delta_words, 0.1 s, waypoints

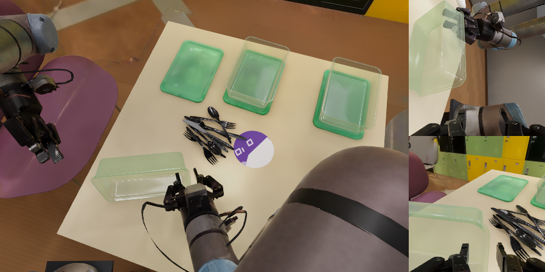R -41 679 203, -24 57 78, 96 3 27, 40. L -339 581 218, 54 27 -80, -6 -93 -35, 46. Camera 769, 0 91 42, 100 0 0

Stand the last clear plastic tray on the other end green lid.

R left 1 down 3 away 4 tipaway 0 close 39 L right 0 tipaway 0 open 1
